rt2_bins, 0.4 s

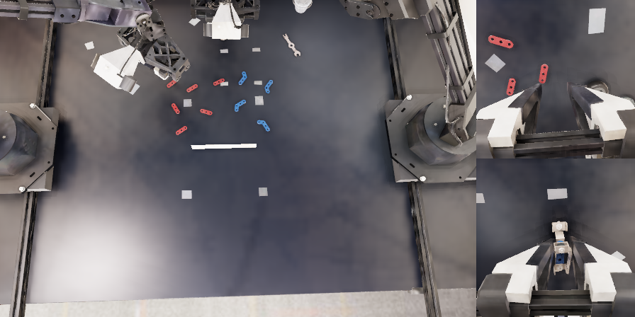R 296 -1 22, 0 7 -100, 0 100 7, 15. L 167 136 55, -1 0 -100, 61 80 0, 27. Camera -232 -22 785, 25 -1 -97, -3 -100 0

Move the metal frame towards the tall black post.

0 128 127 124 109 130 128 255 129 128 128 128 128 129 136
